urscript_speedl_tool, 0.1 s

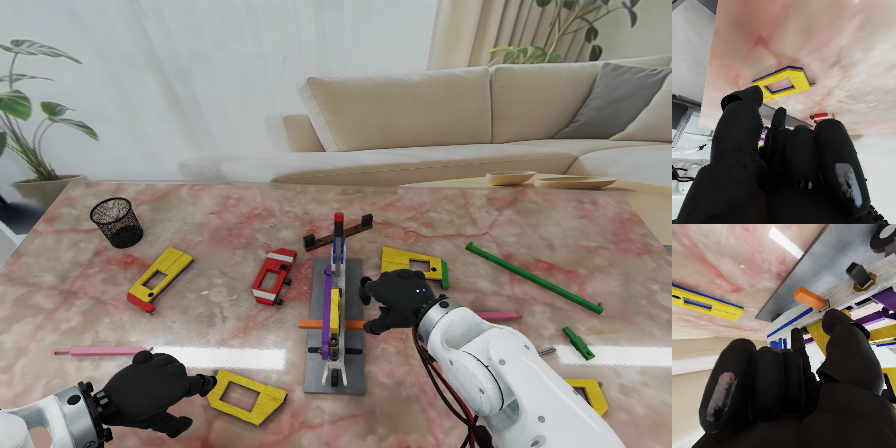R 65 575 324, -68 73 -3, 5 1 -100, 32, tips -4 -133 192, 7 -169 187, -26 -133 97, -14 -131 88, 7 -125 77. L -214 601 178, 34 93 -10, 32 -2 95, 33, tips -47 129 193, -37 157 187, -41 124 94, -31 126 85, -12 122 85. Camera 689, 1 73 68, 100 -1 0

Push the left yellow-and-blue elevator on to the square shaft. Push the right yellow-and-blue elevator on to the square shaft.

speedl(in_tool([-0.008, -0.004, -0.003, 0.01, -0.01, 0.03]), a=5) # right
rq_move(162) # right
set_thumb([0.000, 0.000, 0.000]) # right
set_index([0.000, 0.000, 0.000]) # right
set_middle([0.000, 0.000, 0.000]) # right
set_ring([0.000, 0.000, 0.000]) # right
set_little([0.000, 0.000, 0.000]) # right
speedl(in_tool([0.000, 0.000, 0.000, 0.00, 0.00, 0.00]), a=5) # left
rq_move(155) # left
set_thumb([0.000, 0.000, 0.000]) # left
set_index([0.000, 0.000, 0.000]) # left
set_middle([0.000, 0.000, 0.000]) # left
set_ring([0.000, 0.000, 0.000]) # left
set_little([0.000, 0.000, 0.000]) # left
